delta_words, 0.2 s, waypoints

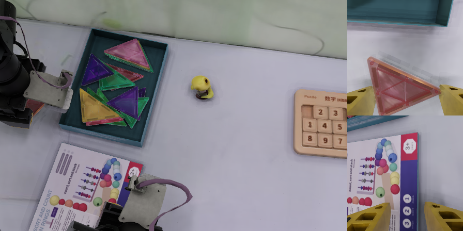R -82 758 108, -16 82 55, 92 32 -22, 33. L -275 777 320, 4 100 -3, -15 -3 -99, 62. Camera 817, 0 94 35, 100 0 0

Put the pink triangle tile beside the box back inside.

R right 0 tipaway 0 open 1 L right 34 up 32 away 3 tipaway 1 ccw 6 close 2
